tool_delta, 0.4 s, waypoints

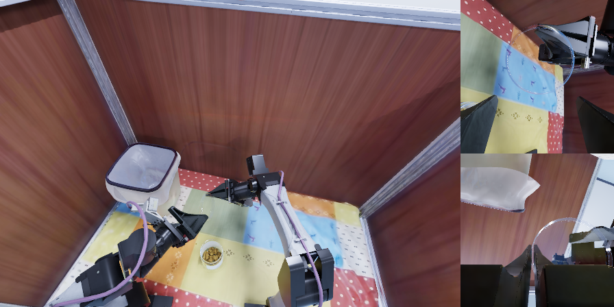R -50 598 351, -85 52 7, 8 26 -96, 2. L -89 588 253, 48 24 84, 56 -83 -8, 87. Camera 871, 2 74 67, 100 -3 0

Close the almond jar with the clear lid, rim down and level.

R500500500500500500498 L489503535499499501501
